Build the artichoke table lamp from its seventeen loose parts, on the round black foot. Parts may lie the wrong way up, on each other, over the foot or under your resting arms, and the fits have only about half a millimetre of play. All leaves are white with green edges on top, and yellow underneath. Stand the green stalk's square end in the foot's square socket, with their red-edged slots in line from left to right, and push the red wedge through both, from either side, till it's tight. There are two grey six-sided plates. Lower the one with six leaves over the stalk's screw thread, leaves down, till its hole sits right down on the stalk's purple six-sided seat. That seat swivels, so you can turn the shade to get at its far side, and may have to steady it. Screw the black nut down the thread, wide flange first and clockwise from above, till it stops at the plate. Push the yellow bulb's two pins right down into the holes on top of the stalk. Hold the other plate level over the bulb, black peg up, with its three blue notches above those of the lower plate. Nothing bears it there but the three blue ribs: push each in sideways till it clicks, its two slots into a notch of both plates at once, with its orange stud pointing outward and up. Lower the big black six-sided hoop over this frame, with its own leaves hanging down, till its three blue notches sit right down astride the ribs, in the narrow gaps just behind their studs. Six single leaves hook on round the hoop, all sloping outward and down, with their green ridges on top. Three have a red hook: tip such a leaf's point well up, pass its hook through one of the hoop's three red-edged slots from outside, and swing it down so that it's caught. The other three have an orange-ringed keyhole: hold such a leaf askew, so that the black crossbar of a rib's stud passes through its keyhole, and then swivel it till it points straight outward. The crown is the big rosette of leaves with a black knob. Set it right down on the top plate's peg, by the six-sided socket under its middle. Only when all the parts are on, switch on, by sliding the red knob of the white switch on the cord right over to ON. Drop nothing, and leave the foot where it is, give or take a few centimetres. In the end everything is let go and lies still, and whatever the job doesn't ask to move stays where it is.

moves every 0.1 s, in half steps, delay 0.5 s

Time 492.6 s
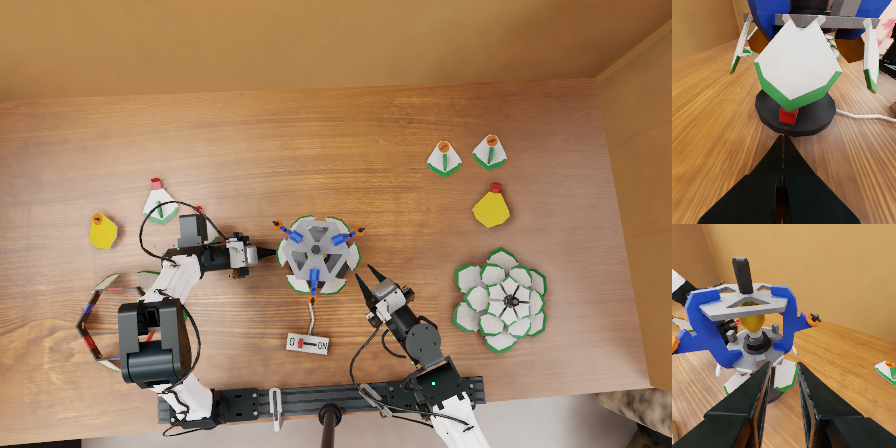C583 R519733255444526579581498558026 L469771267594533512514498401000

L496502505
L496500505
L496500505
L496500505
L496500505
L496502505
L497502503
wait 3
R522506516494506498500 L479494499
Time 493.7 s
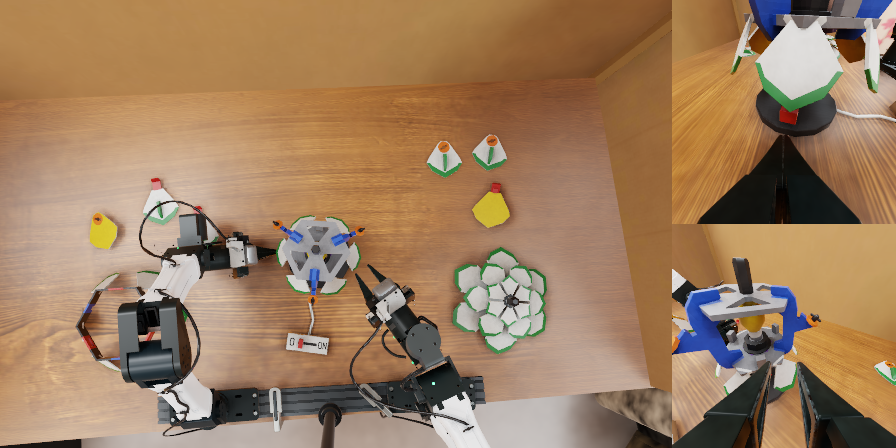C583 R519733255444526579581498558026 L468771267594533512514498401000

R542512532488510498500 L461488495
R569518551480518497500 L434472490508496503500
R580520562476518496500 L419462484513496506500
R583518567476518496510 L416448467514490513514
R579518566476516496510 L422438456516484522506
R581520566474516495505 L436436442510482527507
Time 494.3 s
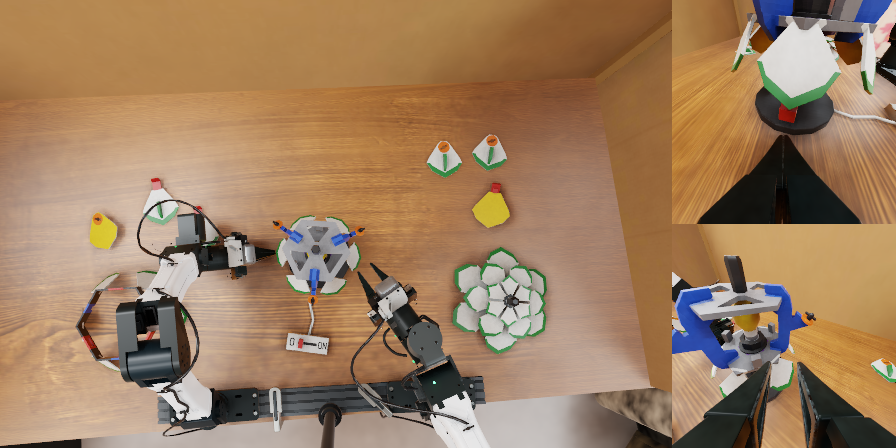C583 R523735258449529581584499554026 L465770266594533511515491401000

R588522571474518495500 L445446432498480525506
R579518566479516495511 L443460421488476523510
R568514555480514495511 L437466413483472524505
R573518559479516495505 L438468415483472526512
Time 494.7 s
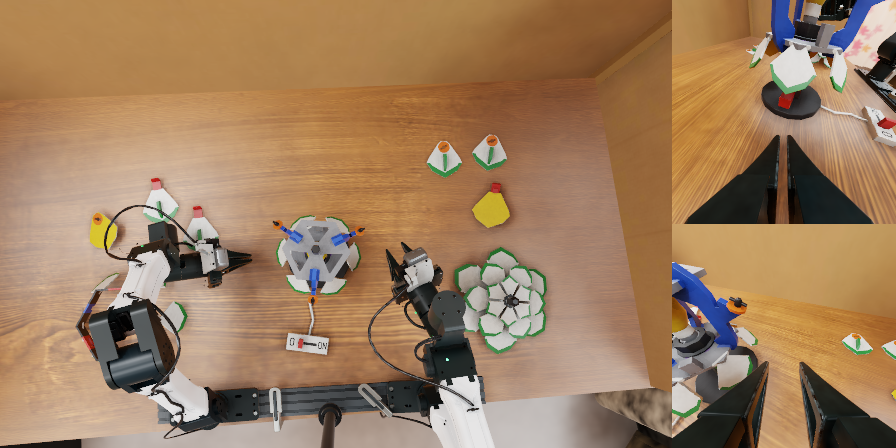C583 R538738268462542583591504540033 L453764262593533518523489403008

R588520569475522493500 L442476423483474524510
R587522566477522492510 L448484425481476523514
R580520557479520493510 L449488423482476521509
R583520561477522492505 L443484415481474525508
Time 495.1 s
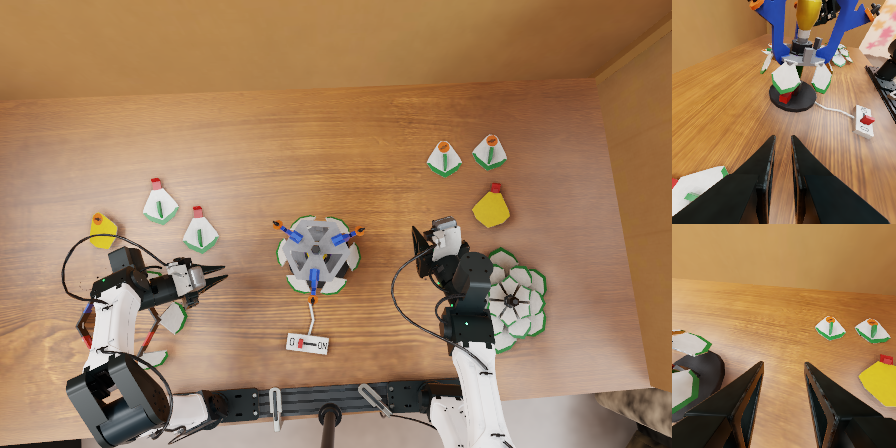C583 R553742280474555579596508526044 L442752253585541531537493408017

R597524570474526491500 L435482407480472527500
R607526577472528490500 L442488418483478526517
R613528577470530489500 L450492436485484524515
R607530575472530490500 L436486427484480528509
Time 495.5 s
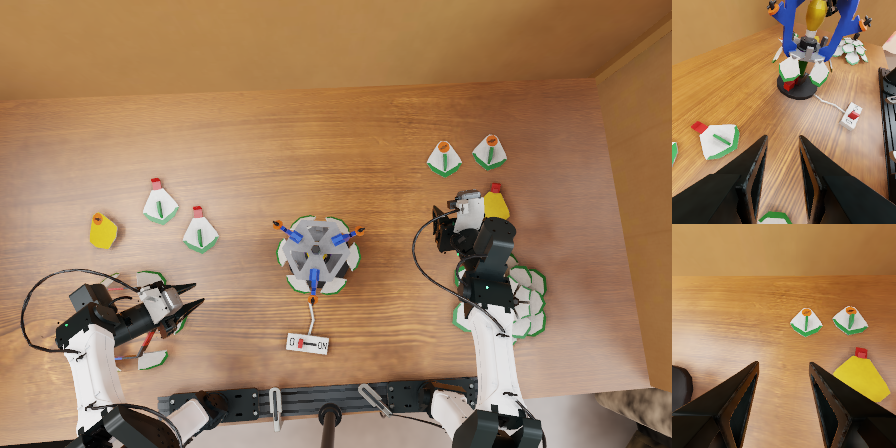C583 R568746292486568572599509511056 L429744241573552544556490418036

R603530574474530491500 L421478411480472533500
R574536562481524493500 L410480399479468537506
R550542551489518496500 L410488394477468536505
R522542533492510499500 L429512418476476532500
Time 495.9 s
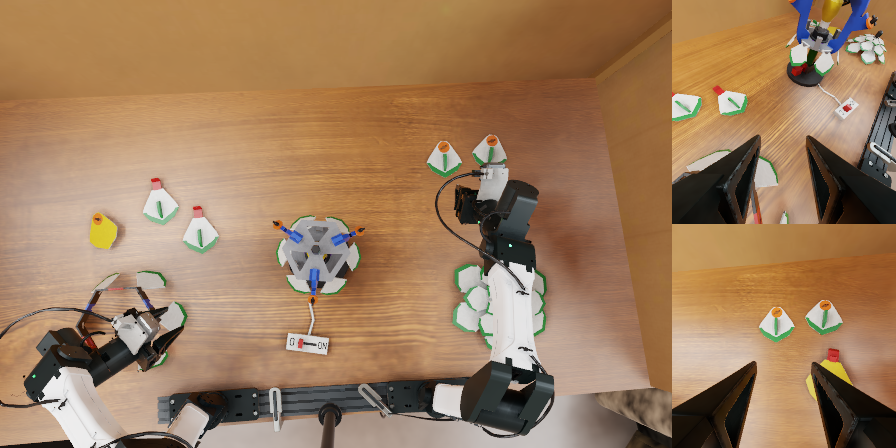C583 R581749303496578562600506499056 L420740230562560550570487430050

R509540524494506500500 L448530442478482526500
R502534513 L475538474483492519500
R499528510 L496538492486496510500
R499524510 L515536501489498502500
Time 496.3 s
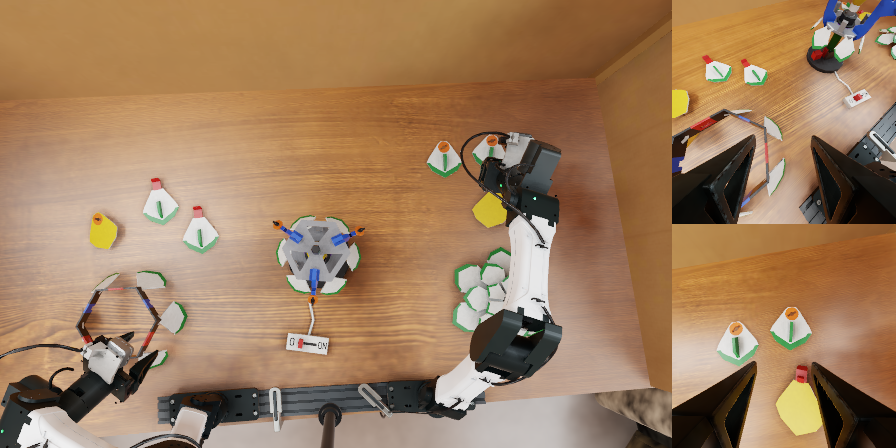C583 R596753316507585552599501485056 L406736217543570557585491448059

R499522510 L518530502490498499500
R499522510 L518524502492498499500
R499522510 L516522501492498499500
R497520508 L516522501492500499500
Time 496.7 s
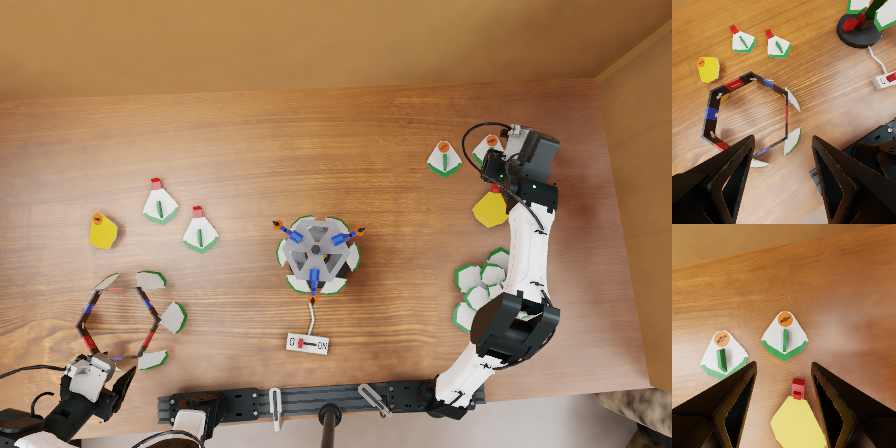C583 R599758320509587549598500482056 L396739210525579556591502458060

R496516505 L516522501492500499500
R497514503 L515518499494500500500
R495512502 L516514497494500500500
R495512502 L515512494494500500500
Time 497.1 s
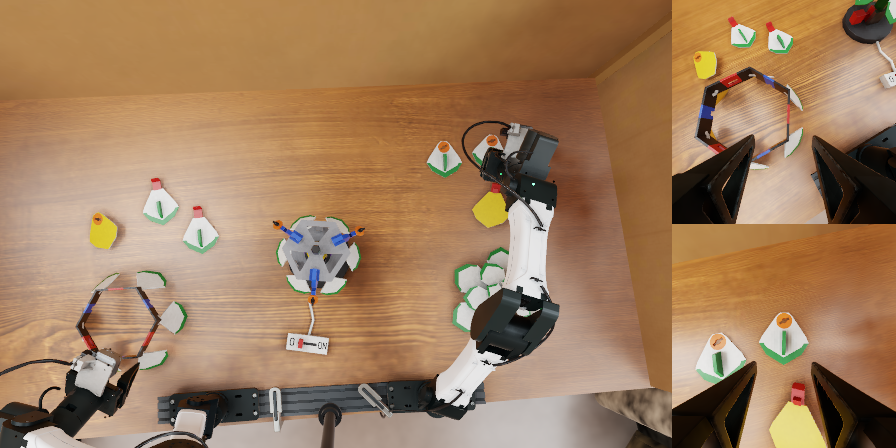C583 R599760321509587549598500481056 L396742212524580555591501458060

R495514502 L515510494494500500500
R495514502 L515510494494500500500
R495514502 L515510494494500500500
R495514502 L513512494494500500500
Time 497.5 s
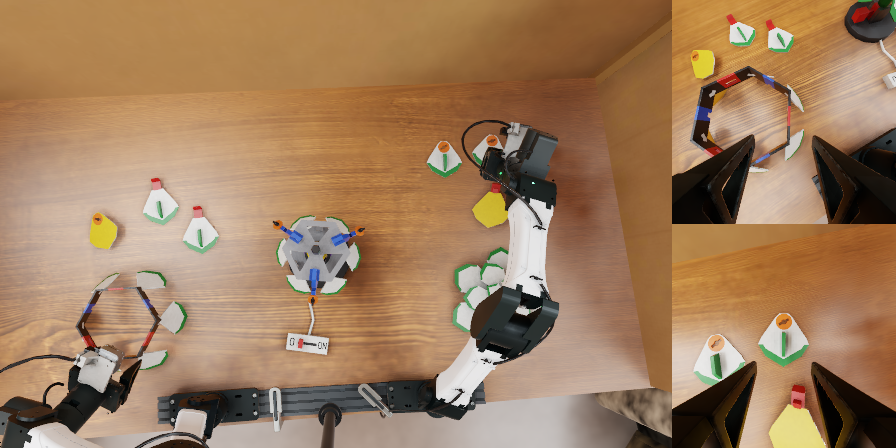C583 R599760321510587549598500481056 L397743212524580555591501458060

R495514502 L513512494493500502500
R495514502 L515512494494500500500
R495514502 L515512494494500500500
R495514502 L515512494494502500500
R495512502 L515512494494502500500
R496508501 L513512494494502500500
R496502501 L513512494494502500500
R495500502 L512512496494502500500
R496500501 L512512496493502502500
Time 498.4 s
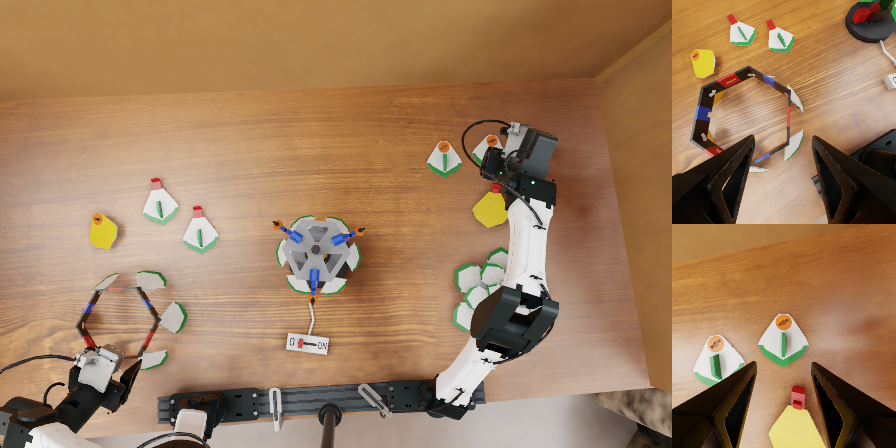C583 R600761321510587549598500481056 L397743212524580555591501459060

R496500501 L512512496494502500500
R496500501 L513512494494500500500
R496500501 L513512494494500500500
R496500501 L513512494494500500500
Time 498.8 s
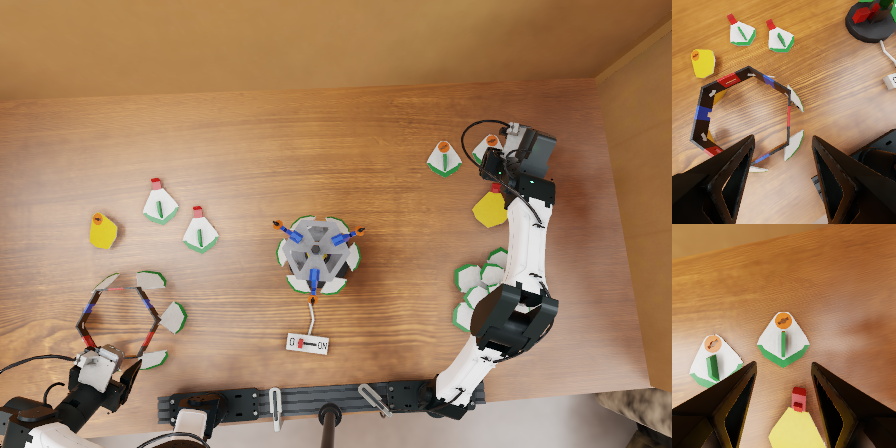C583 R600762321510587548598500481056 L397743213524580555591501459060

R496500501 L513512494494500500500
R496500501 L513512494494500500500
R496500501 L513512494494500500500
R496500501 L510508495
R496500501 L506506496
R496500501 L503504497
R496500501 L503502499
R496500501
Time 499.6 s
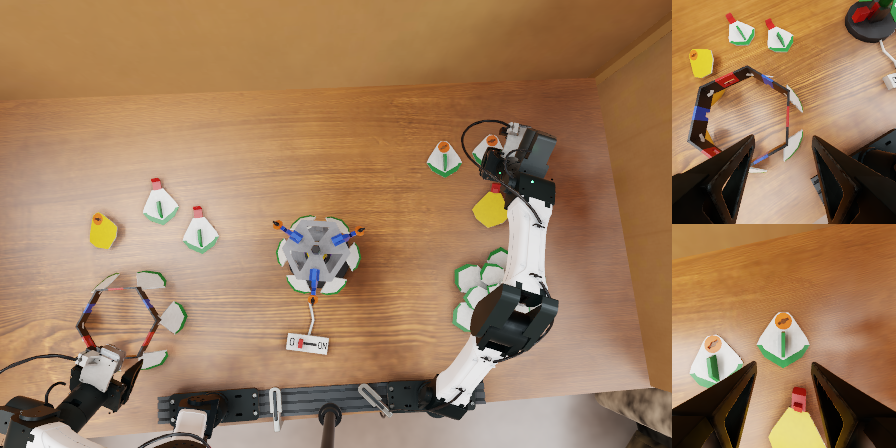C583 R600762321510587548598500481056 L398744212524581554591500459060

R496500501
R496500501 L509524510497502501495
R496500501 L516544520495504502495
R496500501 L520540515494502498495
